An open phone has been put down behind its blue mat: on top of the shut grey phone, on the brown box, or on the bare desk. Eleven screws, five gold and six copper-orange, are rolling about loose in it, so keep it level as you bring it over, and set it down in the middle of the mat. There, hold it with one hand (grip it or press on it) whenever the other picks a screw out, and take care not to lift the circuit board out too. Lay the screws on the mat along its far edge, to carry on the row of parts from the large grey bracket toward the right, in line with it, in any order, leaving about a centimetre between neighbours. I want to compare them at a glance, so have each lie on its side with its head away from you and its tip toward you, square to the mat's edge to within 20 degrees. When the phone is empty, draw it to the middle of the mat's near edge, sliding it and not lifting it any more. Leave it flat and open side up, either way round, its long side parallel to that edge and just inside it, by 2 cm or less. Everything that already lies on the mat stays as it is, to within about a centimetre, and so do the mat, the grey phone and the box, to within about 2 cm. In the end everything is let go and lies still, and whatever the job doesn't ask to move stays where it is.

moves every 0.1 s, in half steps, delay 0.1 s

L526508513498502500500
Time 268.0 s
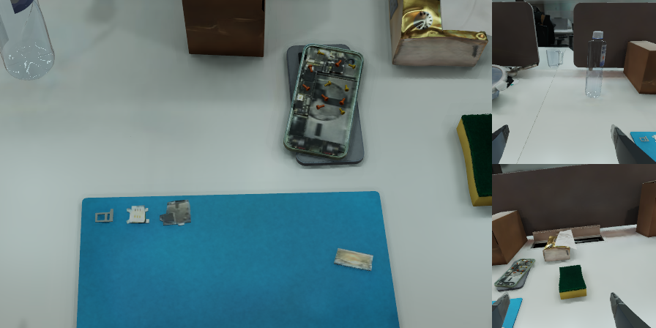C562 R575672314501504600600510499086 L422672313496503600600500504085

L551514529494504499500
L540508524
L534498525502496498500
L545502529500498498500
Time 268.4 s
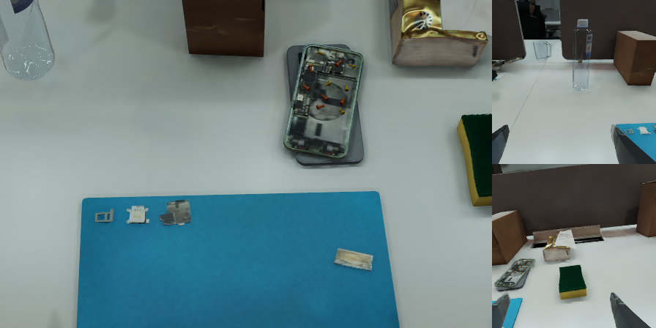C562 R575672314501504600600510499086 L431676317500508600600500500085

L559506534498500498500
L540492526
L539490528505496495500
L549498532501498496500
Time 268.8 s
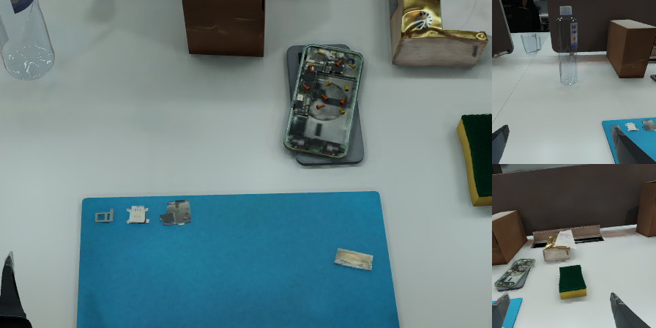C562 R575672314501504600600510499086 L441679322502513599600502498085

L562504535497502495500
L540498524
L540502526499498496500
L551508530496500497500
